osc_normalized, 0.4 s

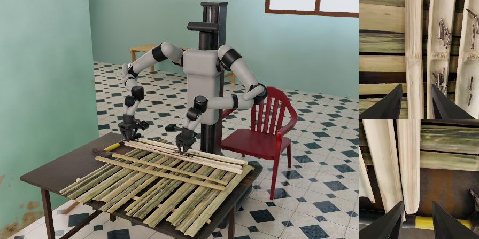R 400 -215 70, -3 -1 -100, 100 -7 -3, 33. L 409 90 66, -7 -23 -97, -100 6 6, 34. Camera 1899 820 831, -84 -42 -34, -45 89 0

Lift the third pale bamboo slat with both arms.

[-0.016, 0.006, -0.009, -0.005, 0.012, 0.010, 0.24, 0.000, 0.006, 0.007, 0.013, 0.000, 0.000, 0.24]
